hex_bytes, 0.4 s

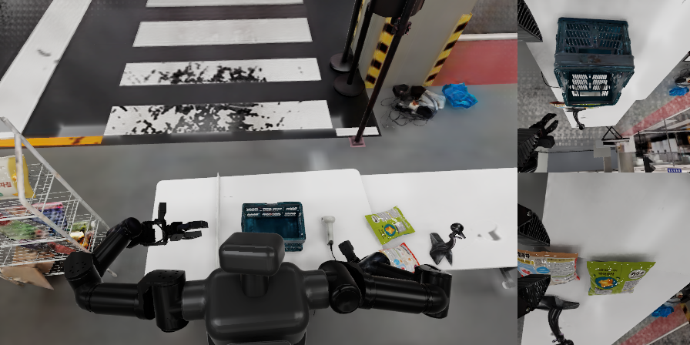R 507 1384 458, 58 66 48, 66 -73 20, 32. L -240 1242 544, 88 41 24, 42 -91 0, 93. Camera 1524, -1 83 56, 100 1 0

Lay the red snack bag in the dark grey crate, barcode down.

63C7FD9247427716DEA9B7FD80080380080080000D
